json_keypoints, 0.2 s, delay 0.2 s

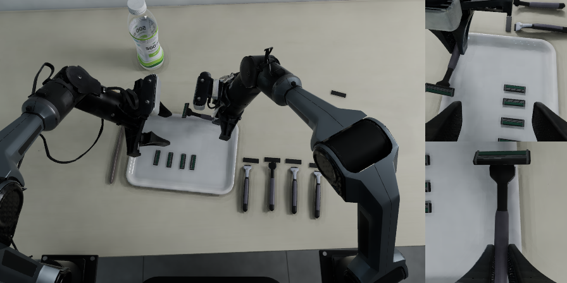R 363 -27 54, -1 36 -93, 98 -17 -7, 12. L 303 90 139, -3 -64 -77, -100 4 1, 63. Camera -6 -13 863, 36 0 -93, -2 -100 -1
{"right": {"points": [363.7, -70.5, 165.9, 346.8, -24.8, 55.1, 378.6, -30.2, 52.7]}, "left": {"points": [306.9, 167.5, 230.5, 261.8, 91.9, 138.8, 345.1, 88.7, 138.4]}}

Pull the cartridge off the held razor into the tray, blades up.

{"right": {"points": [334.2, -83.9, 166.2, 306.7, -21.7, 66.8, 326.5, -20.4, 64.2]}, "left": {"points": [320.0, 134.3, 197.7, 276.1, 58.1, 106.0, 359.7, 55.9, 105.9]}}
